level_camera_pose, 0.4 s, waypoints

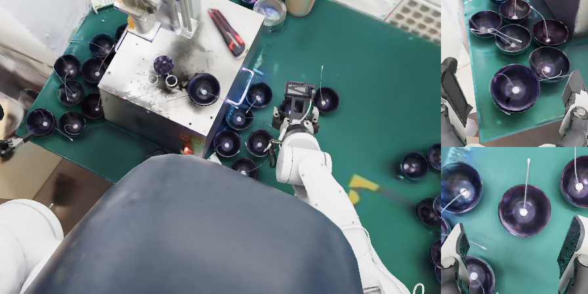R 193 878 263, 9 71 70, 99 0 -13, 93. L -522 853 229, 62 31 72, 76 0 -65, 96. Camera 978, 0 98 19, 100 0 0
R548720316509571570599500487093 L370713307562531572576500435096

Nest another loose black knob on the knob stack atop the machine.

R551722316513571570598500481092 L370713307562531572576500435097
